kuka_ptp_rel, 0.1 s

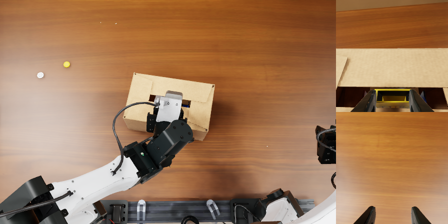R joints -63 52 44 -53 -44 -52, 199 -374 191, 77 2 -64, 2 -100 -1, 35. L joints -54 78 35 9 -41 -23, 290 24 150, 88 -15 -44, -17 -99 -1, 33. Camera 29 37 896, 30 -1 -95, -1 -100 0

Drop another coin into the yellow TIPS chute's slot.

R: GRIP(35.7)
L: PTP_REL {A1 -0.41, A2 -2.94, A3 2.57, A4 -5.30, A5 -0.25, A6 -0.45}
L: GRIP(32.4)
